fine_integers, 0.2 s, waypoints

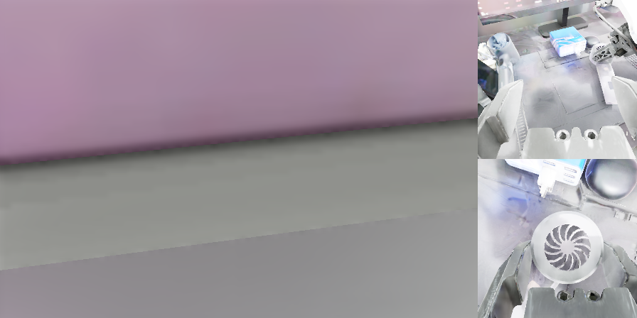R 318 96 57, 56 14 -81, 27 -96 2, 61. L 174 274 184, 89 -38 -25, -38 -92 3, 84. Camera 636 -47 394, -82 19 -54, 23 97 0
31841,9563,5707,-29008,-4143,-9341,6057,17419,27436,18408,22593,-4262,17361,8400

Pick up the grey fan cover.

31657,9710,5814,-28883,-4065,-9244,2043,17416,27435,18410,22594,-4265,17360,8400
